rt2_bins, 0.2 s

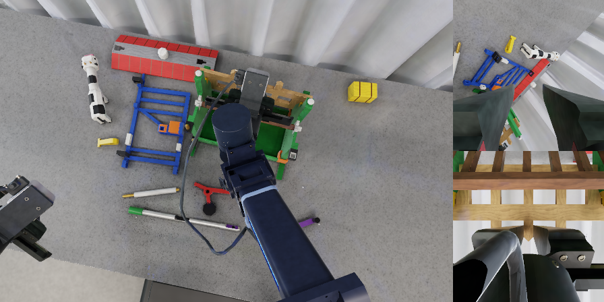R 584 -30 183, 92 -7 -38, 8 100 1, 14. L 289 316 258, 64 13 -76, 51 66 55, 34. Camera 311 -16 768, 21 3 -98, 18 -98 1

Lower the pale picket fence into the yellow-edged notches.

0 128 128 126 128 128 128 255 128 128 128 128 128 128 155
